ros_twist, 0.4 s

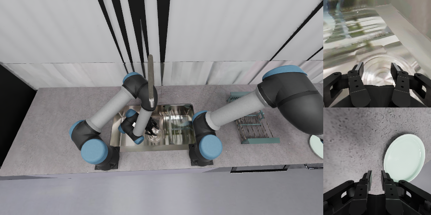R 99 -1015 125, -20 -33 -92, -44 -81 38, 19. L 238 -12 -192, -32 -69 -64, -92 40 2, 50. Camera -162 -25 944, 49 -3 -87, -4 -100 2

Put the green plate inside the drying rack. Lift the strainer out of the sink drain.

right_twist: {linear: {x: -0.013, y: -0.017, z: -0.001}, angular: {x: -0.02, y: -0.01, z: -0.04}}
right_gripper: {position: 0.017}
left_twist: {linear: {x: 0.000, y: 0.006, z: -0.010}, angular: {x: 0.01, y: -0.03, z: -0.05}}
left_gripper: {position: 0.050}
